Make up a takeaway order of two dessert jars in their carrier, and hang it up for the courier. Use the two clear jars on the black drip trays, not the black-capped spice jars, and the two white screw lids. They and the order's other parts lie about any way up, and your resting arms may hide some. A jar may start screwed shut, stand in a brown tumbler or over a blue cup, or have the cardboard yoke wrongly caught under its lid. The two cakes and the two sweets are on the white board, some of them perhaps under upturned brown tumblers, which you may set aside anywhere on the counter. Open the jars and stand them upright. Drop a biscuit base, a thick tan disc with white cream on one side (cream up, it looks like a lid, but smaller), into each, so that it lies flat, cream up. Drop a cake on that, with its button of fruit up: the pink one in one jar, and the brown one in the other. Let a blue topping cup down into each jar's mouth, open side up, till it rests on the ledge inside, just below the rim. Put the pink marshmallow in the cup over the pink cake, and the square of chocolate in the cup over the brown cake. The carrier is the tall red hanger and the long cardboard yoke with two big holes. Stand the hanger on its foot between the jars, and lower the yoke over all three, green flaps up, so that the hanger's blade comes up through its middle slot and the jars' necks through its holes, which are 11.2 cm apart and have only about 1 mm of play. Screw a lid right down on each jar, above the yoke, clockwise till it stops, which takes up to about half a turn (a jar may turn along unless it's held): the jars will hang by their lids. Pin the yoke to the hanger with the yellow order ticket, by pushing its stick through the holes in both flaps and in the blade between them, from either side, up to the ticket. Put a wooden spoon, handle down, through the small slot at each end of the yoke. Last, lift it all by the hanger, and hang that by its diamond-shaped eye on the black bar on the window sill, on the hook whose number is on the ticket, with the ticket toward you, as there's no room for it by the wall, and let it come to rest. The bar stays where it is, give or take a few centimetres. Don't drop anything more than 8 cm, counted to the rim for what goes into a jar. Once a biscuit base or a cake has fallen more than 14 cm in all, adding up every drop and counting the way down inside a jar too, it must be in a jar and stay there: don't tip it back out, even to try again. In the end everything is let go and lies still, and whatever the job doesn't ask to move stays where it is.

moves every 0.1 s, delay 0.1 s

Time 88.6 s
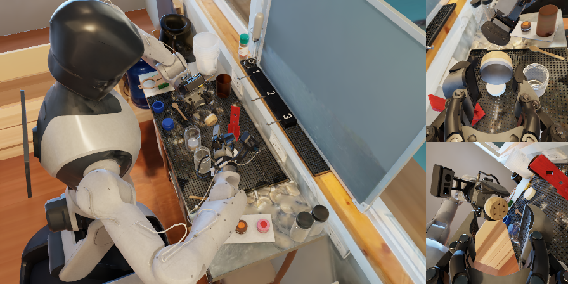C552 R509715433492496600555583508056e479690306 L498719447557529423418526449042e401684542

R534494479485500490500 L496508489515501510490
R534493479485499490500 L497508490515501511490
R533495478484499491500 L498508491516500511490
R532495479484499491500 L498507491516500510490
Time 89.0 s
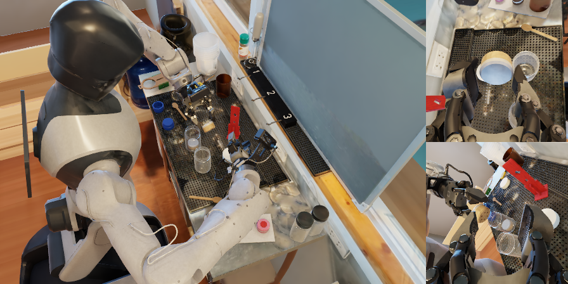C552 R522715424491521597565575490056e477686305 L496723443549555432414522455042e408676539

R530494478484499490500 L498508491516500510490
R528495477483498490500e504493505 L499509491516500510490
R524495475483498490500e504494505 L499508491516501510490e531483477
R522497475484498491500 L499508491516500510490e531485475
